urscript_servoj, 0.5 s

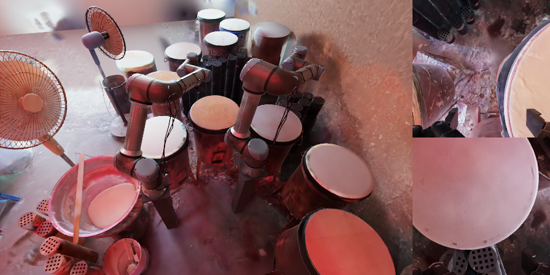R joints 35 -80 95 -105 -90 0, 424 -682 973, 0 0 -100, 82 57 0, 87. L joints 51 -52 67 -108 -87 -169, 681 -52 891, 7 1 -100, -76 -64 -6, 88. Camera -548 115 1823, 62 -14 -77, -22 -98 0
servoj([0.6118, -1.3949, 1.6578, -1.8333, -1.5727, 0.0023]) # right
rq_move(2) # right
servoj([0.8959, -0.9079, 1.1718, -1.8857, -1.5131, -2.9463]) # left
rq_move(0) # left

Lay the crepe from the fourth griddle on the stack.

rq_move(0) # right
servoj([0.8598, -0.9423, 1.2189, -1.8486, -1.5672, -3.0148]) # left
rq_move(1) # left
